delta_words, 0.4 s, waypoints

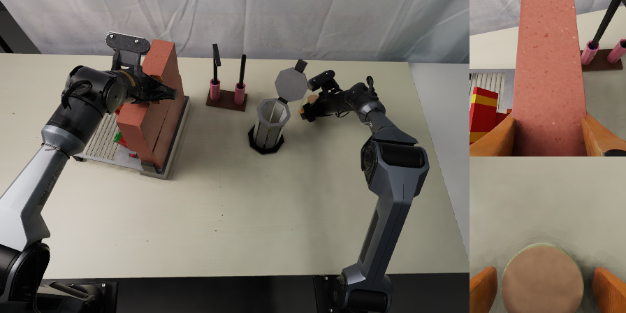R 287 828 549, -26 87 43, 86 0 51, 80. L -159 573 426, 13 77 62, 98 0 -20, 44. Camera 847, 5 91 41, 100 -5 0

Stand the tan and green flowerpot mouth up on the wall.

R open 1 L up 13 away 4 tipaway 3 close 44
